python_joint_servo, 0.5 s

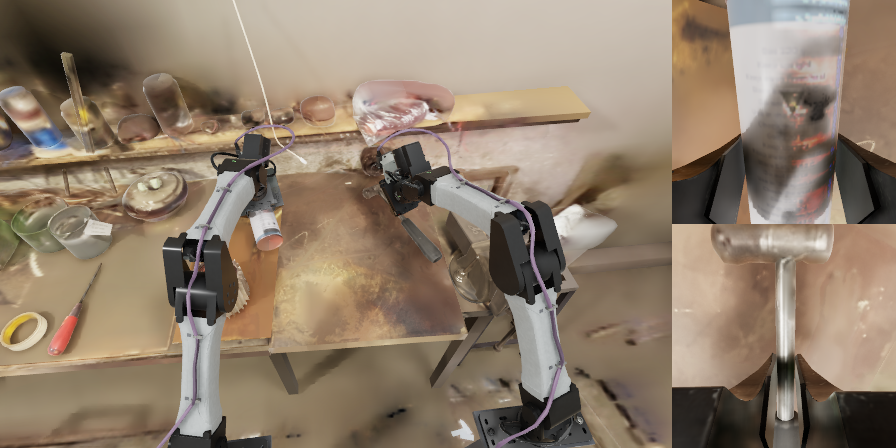R joints 18 130 107 -28 0 -8, 540 -140 70, 61 20 -77, 40 -91 8, 14. L joints -12 138 130 -51 -15 -21, 557 225 98, 54 15 -82, 23 -97 -3, 65. Camera -94 65 807, 63 -4 -78, -10 -99 -3
right.servo_j([0.308, 2.261, 1.872, -0.489, -0.003, -0.132])
right.gripper.move(0.014)
left.servo_j([-0.212, 2.401, 2.268, -0.894, -0.265, -0.360])
left.gripper.move(0.065)

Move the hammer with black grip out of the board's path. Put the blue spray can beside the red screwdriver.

right.servo_j([0.175, 2.582, 2.382, -0.754, 0.093, -0.005])
right.gripper.move(0.000)
left.servo_j([0.084, 2.496, 2.353, -0.816, 0.065, 0.114])
left.gripper.move(0.025)
